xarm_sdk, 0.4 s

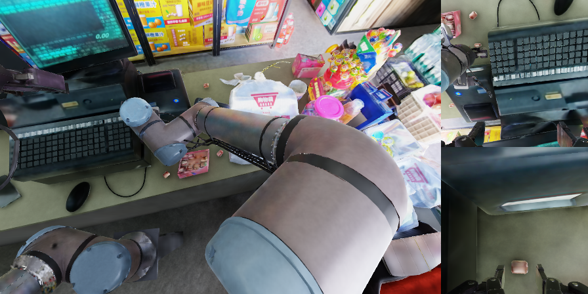R 401 176 66, 14 0 -99, 2 -100 0, 42. L 376 343 438, 51 0 -86, 0 100 1, 87. Camera 74 1 766, 39 -8 -92, -9 -99 5
right.set_servo_cartesian([401.0, 175.7, 65.6, -179.9, -8.0, 0.9])
right.set_gripper_position(406)
left.set_servo_cartesian([376.2, 343.2, 438.4, 179.7, 30.5, 179.6])
left.set_gripper_position(845)

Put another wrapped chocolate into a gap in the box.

right.set_servo_cartesian([400.9, 175.7, 34.4, -179.8, -8.1, 0.8])
right.set_gripper_position(362)
